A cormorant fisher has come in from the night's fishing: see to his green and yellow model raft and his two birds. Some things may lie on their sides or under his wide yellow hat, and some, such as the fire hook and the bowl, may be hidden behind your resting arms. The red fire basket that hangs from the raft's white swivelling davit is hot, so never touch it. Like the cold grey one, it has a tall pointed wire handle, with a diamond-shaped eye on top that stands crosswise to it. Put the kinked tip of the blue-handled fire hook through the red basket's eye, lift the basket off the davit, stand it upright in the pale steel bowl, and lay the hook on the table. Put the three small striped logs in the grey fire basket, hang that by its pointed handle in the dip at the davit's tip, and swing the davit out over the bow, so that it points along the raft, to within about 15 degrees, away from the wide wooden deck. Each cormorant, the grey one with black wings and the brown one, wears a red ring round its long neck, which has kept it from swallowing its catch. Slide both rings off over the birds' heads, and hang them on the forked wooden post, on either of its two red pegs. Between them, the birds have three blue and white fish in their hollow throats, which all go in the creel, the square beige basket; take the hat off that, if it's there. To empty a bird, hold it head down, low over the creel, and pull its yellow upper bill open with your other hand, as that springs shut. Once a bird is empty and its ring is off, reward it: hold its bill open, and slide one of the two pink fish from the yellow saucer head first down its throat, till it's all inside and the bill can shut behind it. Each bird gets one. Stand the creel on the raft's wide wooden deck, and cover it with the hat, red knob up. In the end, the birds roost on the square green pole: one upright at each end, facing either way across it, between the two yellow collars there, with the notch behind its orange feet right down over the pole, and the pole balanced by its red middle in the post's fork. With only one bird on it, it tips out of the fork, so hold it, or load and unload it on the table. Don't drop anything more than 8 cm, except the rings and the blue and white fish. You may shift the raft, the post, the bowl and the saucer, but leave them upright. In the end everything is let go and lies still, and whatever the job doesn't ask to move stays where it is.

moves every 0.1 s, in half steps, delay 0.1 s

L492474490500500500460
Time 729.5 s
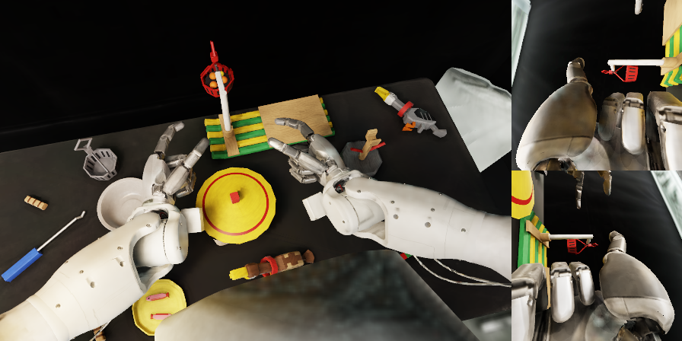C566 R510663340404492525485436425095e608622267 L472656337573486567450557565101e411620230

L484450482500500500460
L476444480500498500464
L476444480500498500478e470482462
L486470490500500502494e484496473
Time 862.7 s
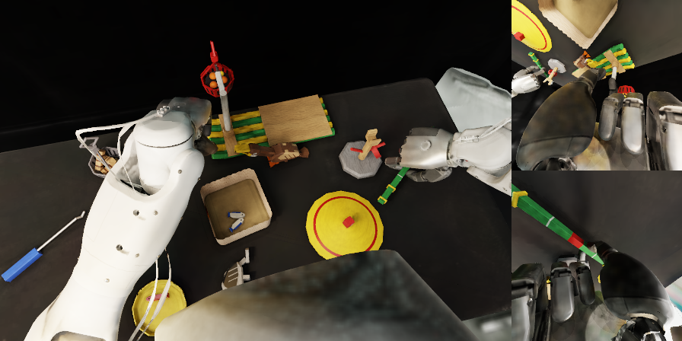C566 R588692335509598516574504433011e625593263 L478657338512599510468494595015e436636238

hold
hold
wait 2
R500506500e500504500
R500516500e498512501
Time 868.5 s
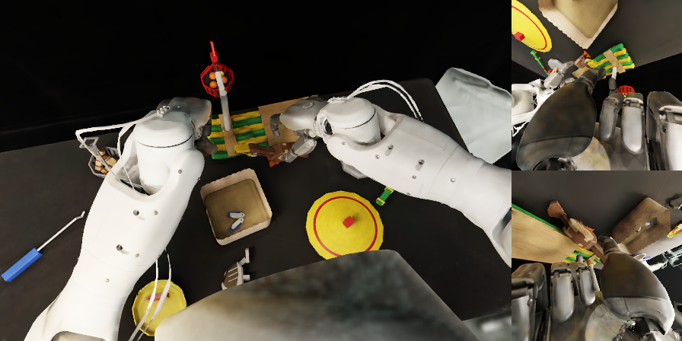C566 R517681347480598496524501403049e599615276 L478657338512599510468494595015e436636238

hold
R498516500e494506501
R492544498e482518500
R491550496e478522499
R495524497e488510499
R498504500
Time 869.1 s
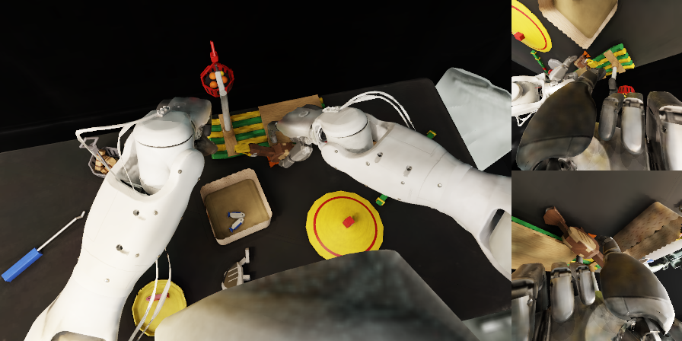C566 R516688347480598497524502403049e596617276 L478657338512599510468494595015e436636238

hold
hold
hold
R500500500498500500460
R500500500498500500460
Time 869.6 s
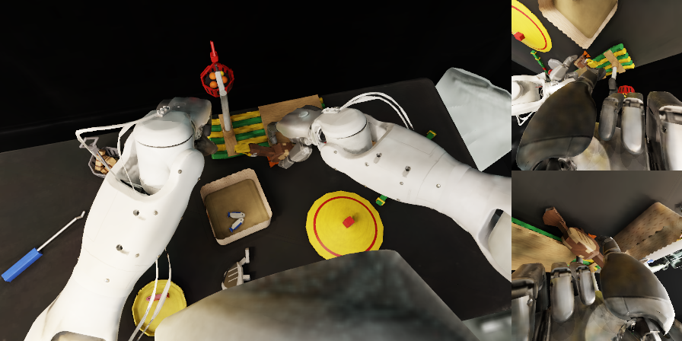C566 R516688347480598496524501403039e596618276 L478657338512599510468494595015e436636238

R500500498500500500475
R500500498500500500475
R502500500500500500475
hold
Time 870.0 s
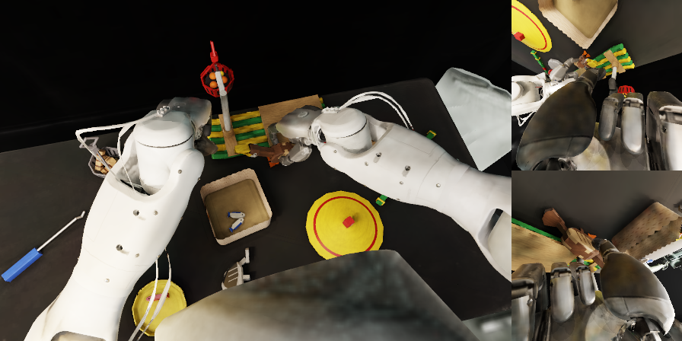C566 R516688346480598496525501403027e596617276 L478657338512599510468494595015e436636238

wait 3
R500482500
R500464500
R515454487
R532450471
R525472483
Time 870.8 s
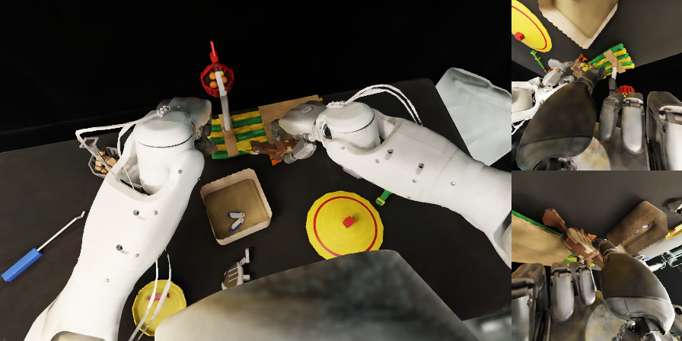C566 R518680344480598496525501403027e600615276 L478657338512599510468494595015e436636238

R507492498
hold
hold
R546484538504518509490e524500485
R667444615516556529490e574496450
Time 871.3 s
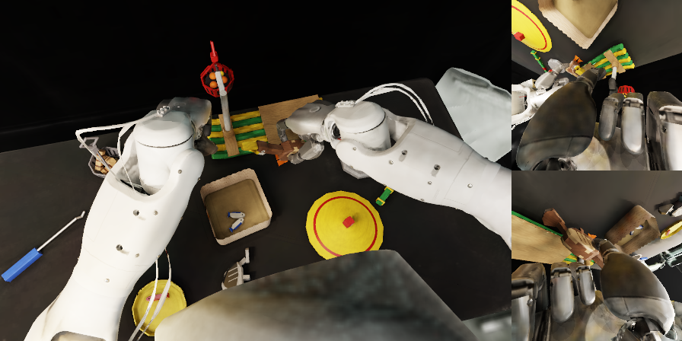C566 R522677344479598497522502402027e606613273 L478657338512599510468494595015e436636238

R783406656528584538490e608484422
R687440587518550519490e564486450
R614460538513528507490e534488469
R561474521509516506490e519494482
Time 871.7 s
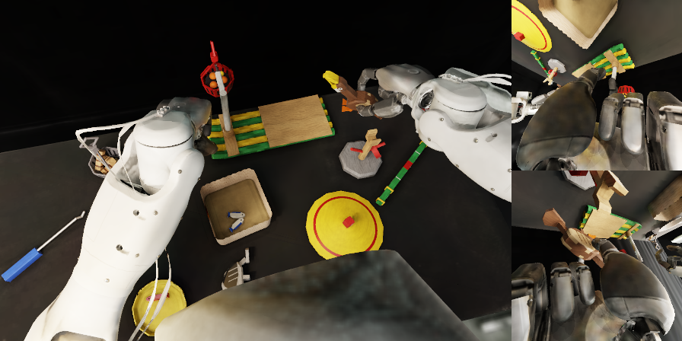C566 R562664367465591523479516403027e620611263 L478657338512599510468494595015e436636238

R527492509504506501490
R496502499
hold
hold
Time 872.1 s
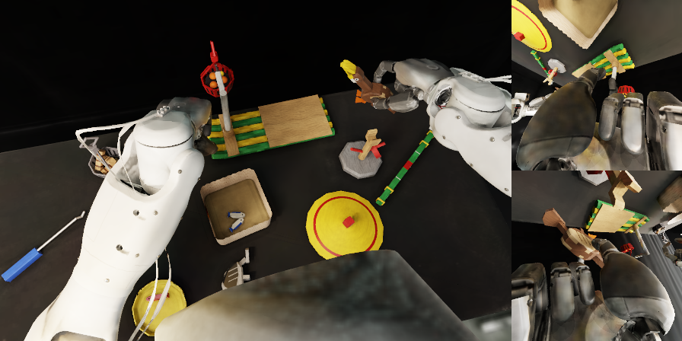C566 R567661369465590527474518405027e622611261 L478657338512599510468494595015e436636238

R523512499496508499490e503504495
R581546495485530494490e509512482
R647580481476552490490e516518469
R676590461470560487490e520520460
R667580451471554485490e519516464
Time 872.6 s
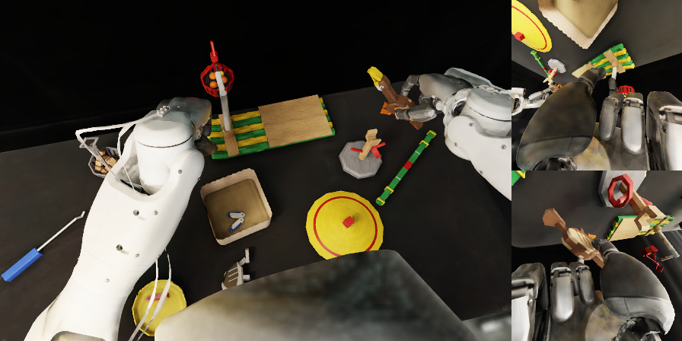C566 R589673366476594523450508414027e624613257 L478657338512599510468494595015e436636238

R611550459482536489490e512508476
R544520482493514494490e507502489
R507502498
hold
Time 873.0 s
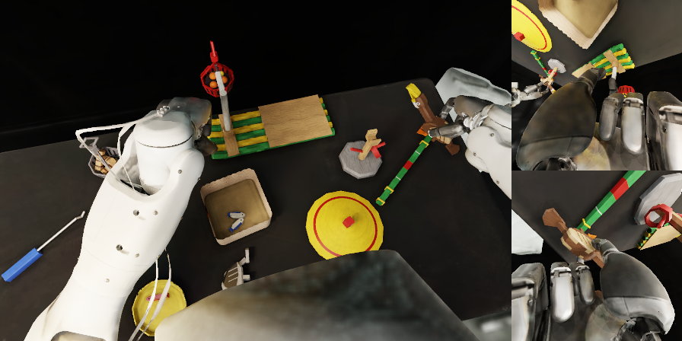C566 R609682359487598516433503426027e626615252 L478657338512599510468494595015e436636238

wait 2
R500512500e498504501
R500534498e491514502
R499538498e489516503
R496518499e496508501
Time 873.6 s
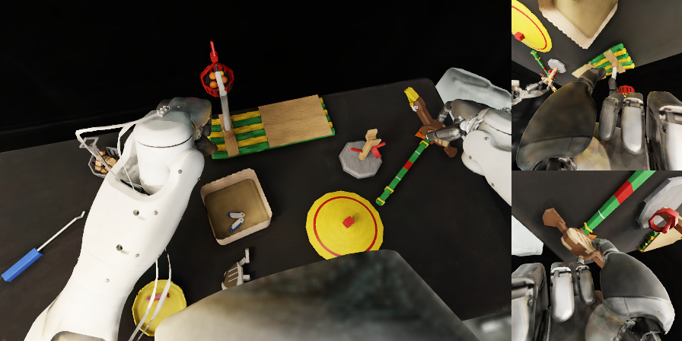C566 R609686359487598516433503426027e625617253 L478657338512599510468494595015e436636238

hold
hold
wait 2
R500500500500500500519
R500500500500500500519
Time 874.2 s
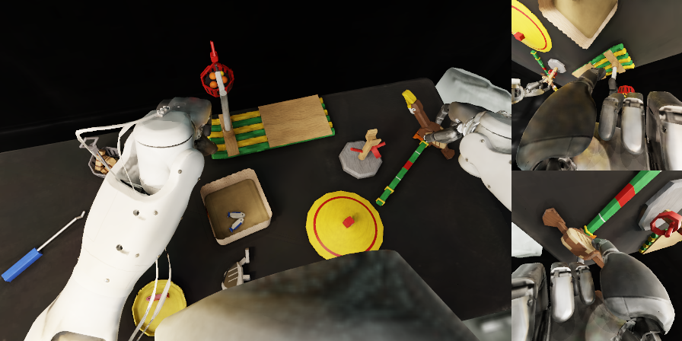C566 R608688359487598516433503426027e625617253 L478657338512599510468494595015e436636238

R500500500500500500516
hold
hold
hold
